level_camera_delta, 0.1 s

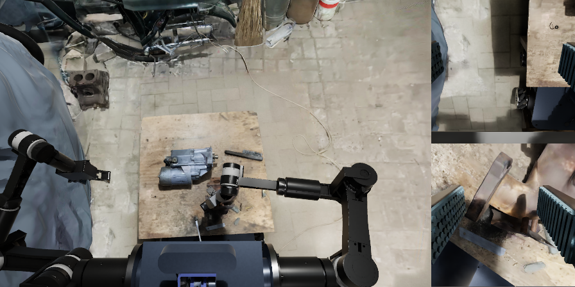R -39 1211 204, -20 98 8, 78 11 61, 57. L -489 1025 251, 0 100 1, 100 0 5, 84. Camera 1346, -2 93 37, 100 2 0

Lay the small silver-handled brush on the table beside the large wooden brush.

R493500490499502499499 L500500500
